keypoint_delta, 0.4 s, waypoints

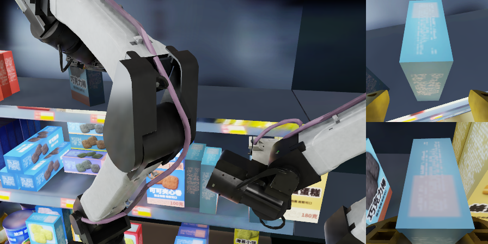R 168 372 558, 18 41 90, 98 -5 -17, 34. L -138 128 621, 36 50 79, 91 1 -42, 74. Camera 487, 0 38 93, 100 0 0

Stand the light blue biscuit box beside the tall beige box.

R499501510505501498483505503 L500500500504500498496500502
